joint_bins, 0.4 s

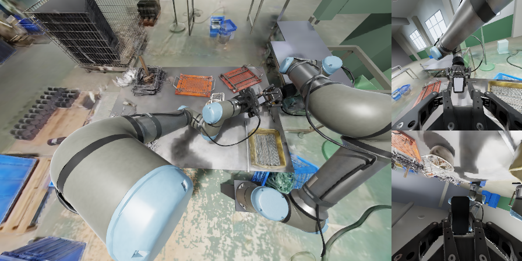R joints -104 -129 -70 -154 144 -15, 497 -320 240, -38 92 -9, -86 -39 -33, 45. L joints -119 -108 -118 23 63 31, 452 -267 293, 49 -82 -31, -86 -38 -34, 45. Camera 66 6 753, 41 6 -91, 6 -100 -4

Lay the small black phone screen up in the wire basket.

128 128 128 128 128 128 14 123 116 140 129 132 126 191
